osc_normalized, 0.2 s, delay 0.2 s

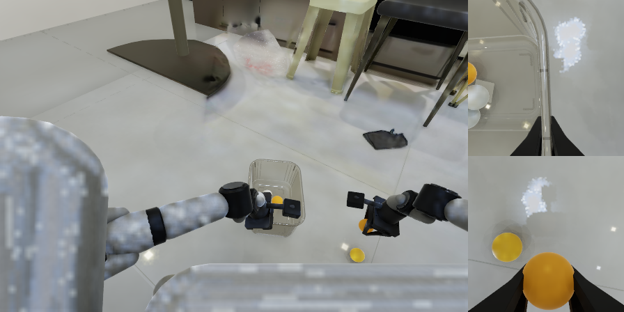R 389 -342 94, 6 17 -98, 91 -41 -2, 32. L 391 -38 118, 4 -35 -94, -98 15 -10, 7. Base. Camera 63 58 744, 69 0 -72, 0 -100 0

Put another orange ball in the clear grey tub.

[0.125, 0.141, 0.141, 0.019, -0.044, -0.036, 0.39, 0.000, 0.000, 0.000, 0.000, 0.000, 0.000, 0.95, 0.000, 0.000, 0.000]
